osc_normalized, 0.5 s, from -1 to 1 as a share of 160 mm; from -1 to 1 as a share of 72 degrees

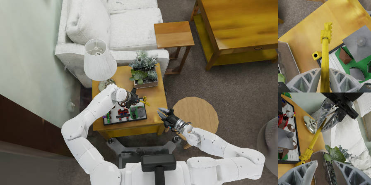R 407 -104 216, 71 65 -26, 50 -21 84, 29. L 507 47 184, 16 -45 -88, -84 40 -36, 11. Camera 17 59 1433, 40 -2 -92, -7 -100 -1

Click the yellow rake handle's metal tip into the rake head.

[0.000, 0.000, 0.000, 0.000, 0.000, 0.000, 0.45, 0.154, 0.112, -0.126, 0.099, -0.327, -0.237, 1.00]
